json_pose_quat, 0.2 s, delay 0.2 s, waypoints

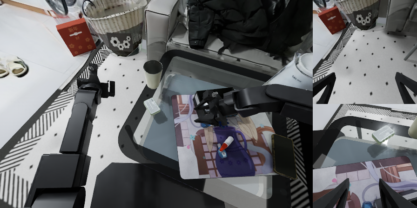R 444 -135 110, 5 71 -70, 100 -9 -2, 49. L 611 279 72, 83 11 -54, 3 -99 -15, 99. Base. Camera 216 23 581, 50 0 -87, 2 -100 2
{"right": {"position": [0.444, -0.135, 0.110], "rotation": [0.265, -0.683, -0.620, -0.279], "gripper": 0.049}, "left": {"position": [0.611, 0.279, 0.072], "rotation": [0.073, -0.877, 0.023, -0.474], "gripper": 0.099}, "base": [0.000, 0.000, 0.000]}

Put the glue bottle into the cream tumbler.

{"right": {"position": [0.439, -0.181, 0.109], "rotation": [0.287, -0.635, -0.662, -0.276]}}
